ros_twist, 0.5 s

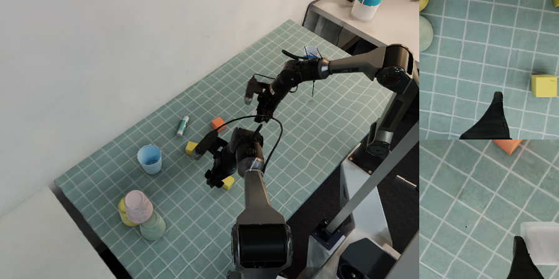R 336 -133 92, 23 16 -96, 55 -83 -1, 34. L 255 142 149, 28 8 -96, 18 -98 -3, 65. Camera -30 456 985, 39 -38 -84, -69 -72 0

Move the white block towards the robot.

right_twist: {linear: {x: -0.033, y: 0.013, z: -0.032}, angular: {x: 0.00, y: 0.00, z: 0.00}}
right_gripper: {position: 0.027}
left_twist: {linear: {x: -0.004, y: -0.042, z: -0.053}, angular: {x: -0.02, y: 0.09, z: 0.00}}
left_gripper: {position: 0.064}
